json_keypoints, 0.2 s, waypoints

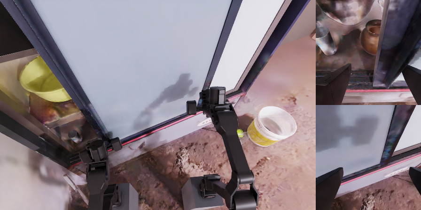R 349 -230 276, 75 1 -66, 0 -100 -1, 86. L 243 285 142, 80 27 -54, 33 -95 1, 67. Camera -98 18 932, 57 -4 -82, -8 -100 -1
{"right": {"points": [258.1, -231.0, 354.3, 348.8, -177.3, 276.3, 348.4, -283.3, 274.9]}, "left": {"points": [147.4, 252.3, 206.5, 257.3, 243.8, 142.2, 229.1, 325.6, 141.5]}}

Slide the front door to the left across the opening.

{"right": {"points": [257.9, -230.9, 354.4, 348.8, -177.3, 276.5, 348.4, -283.3, 275.2]}, "left": {"points": [141.9, 263.3, 206.6, 251.8, 259.5, 142.1, 221.1, 339.7, 142.3]}}
